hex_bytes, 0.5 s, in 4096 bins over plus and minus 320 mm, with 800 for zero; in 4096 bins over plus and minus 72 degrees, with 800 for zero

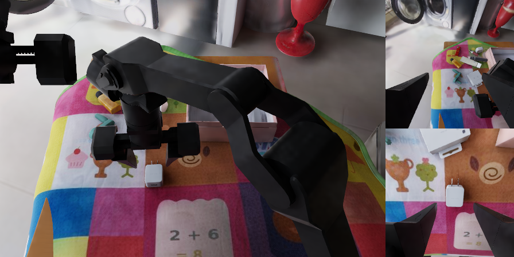R -80 510 329, 0 100 0, 100 0 6, 57. L -242 293 362, 0 66 75, 100 0 0, 86. Camera 572, 0 78 63, 100 0 0

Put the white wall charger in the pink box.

80A80B8487FB806802560800800800800800800000
